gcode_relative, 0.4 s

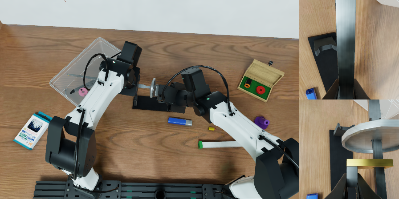R 332 4 159, 35 60 -72, 93 -12 35, 10. L 378 124 164, 32 -10 -94, 93 -14 34, 14. Camera -23 57 933, 41 0 -91, 4 -100 2

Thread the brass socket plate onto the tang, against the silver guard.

T1 G91 G1 X2.2 Y13.5 Z-0.9 A0.0 B0.0 C0.0 S0.0
T2 G91 G1 X0.0 Y0.0 Z0.0 A0.0 B0.0 C0.0 S0.0
